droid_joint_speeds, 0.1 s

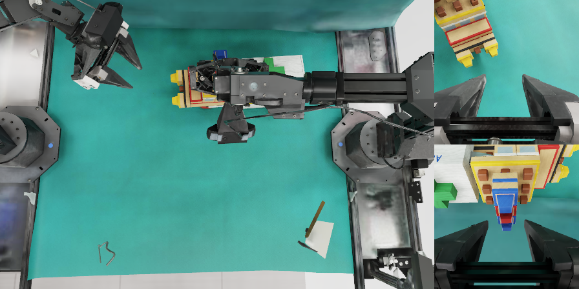R joints -4 10 0 -31 78 -91, 129 -56 223, 51 5 -86, -7 100 1, 47. L joints 42 -14 33 -44 61 77, 122 145 215, -27 -60 -75, -94 33 8, 46. Camera -145 -12 826, 18 -5 -98, 0 -100 5

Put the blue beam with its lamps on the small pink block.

[-0.04, 0.04, 0.09, 0.00, -0.06, 0.03, 0.28, 0.00, 0.00, 0.00, 0.00, 0.00, 0.00, 0.31]
